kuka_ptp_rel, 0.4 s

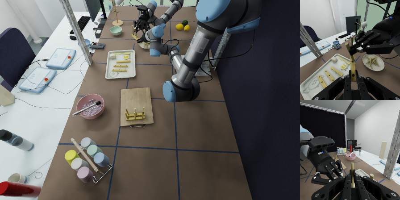R joints 38 -62 89 -2 99 23, 526 -61 309, 42 86 -28, 90 -44 -1, 8. L joints -29 -126 -98 -136 -89 -26, 494 -23 246, 48 -61 -63, -79 -62 0, 18. Camera 357 1109 1015, 3 -57 -82, -100 -4 -1

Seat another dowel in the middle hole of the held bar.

R: PTP_REL {A1 -0.17, A2 0.15, A3 -0.56, A4 0.39, A5 -0.16, A6 -0.08}
R: GRIP(0.0)
L: GRIP(0.0)
